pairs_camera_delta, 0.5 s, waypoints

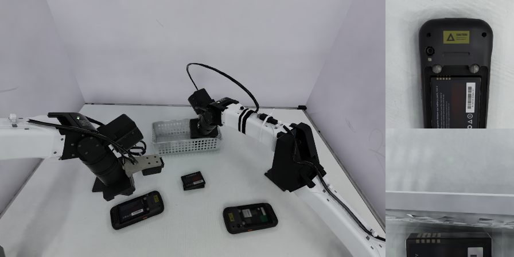R 25 23 820, -20 30 93, 98 -2 21, 50. L -174 173 548, 16 68 71, 40 62 -68, 0. Camera 589, 2 -76 -65

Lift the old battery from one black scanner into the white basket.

R: position x=+1 y=+8 z=+10 rotation rx=-0.6 ry=+0.2 rz=+1.2 grip=-4 | L: rotation rx=-0.2 ry=+0.6 rz=+0.0
